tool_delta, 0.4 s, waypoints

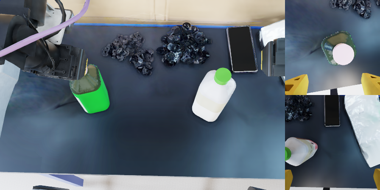R 272 507 267, 0 90 44, 100 0 0, 93. L -190 549 290, 7 94 32, 98 -1 -18, 59. Camera 815, -4 93 37, 100 4 0

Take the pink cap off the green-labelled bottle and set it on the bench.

L501510512501497500499
